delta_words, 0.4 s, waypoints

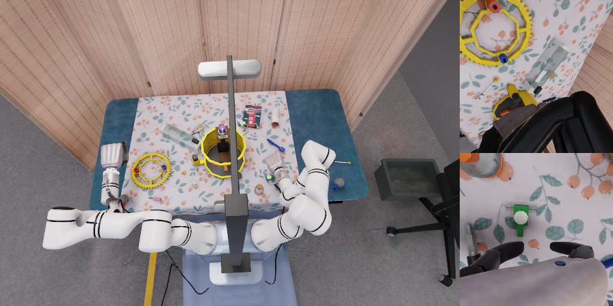R 196 1181 551, 2 100 7, -38 -6 92, 34, tips -8 96 122, -22 124 149, -26 82 95, -39 82 75, -57 86 66. L -459 985 538, 41 75 52, -16 -51 85, 0, tips 11 98 103, 37 111 135, 39 81 90, 54 82 79, 65 87 60. Camera 1245, -1 88 48, 100 2 0

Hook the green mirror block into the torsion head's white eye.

R left 7 down 9 near 16 tipnear 2 cw 4 tipleft 1 open 7t500500500i500500500 L right 0t500500501i500500500r500500500
